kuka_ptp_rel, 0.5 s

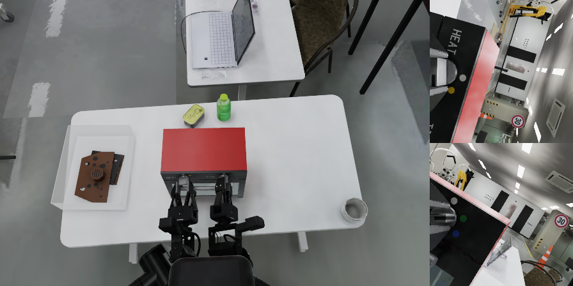R joints 1 -15 55 -105 -48 -46 -40, 441 -47 259, 100 -4 0, -2 -52 -85, 21. L joints 1 32 -50 -118 29 -13 54, 440 82 257, 100 -3 0, -3 -95 30, 34. Camera 49 -25 1329, 45 0 -89, -5 -100 -2

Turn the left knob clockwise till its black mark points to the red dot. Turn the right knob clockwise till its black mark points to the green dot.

R: PTP_REL {A1 0.95, A2 -2.16, A3 2.89, A4 -1.72, A5 2.45, A6 -2.75, A7 -2.63}
R: GRIP(22.2)
L: PTP_REL {A1 -5.37, A2 4.54, A3 -3.51, A4 -6.06, A5 -9.10, A6 24.57, A7 5.03}
L: GRIP(49.1)
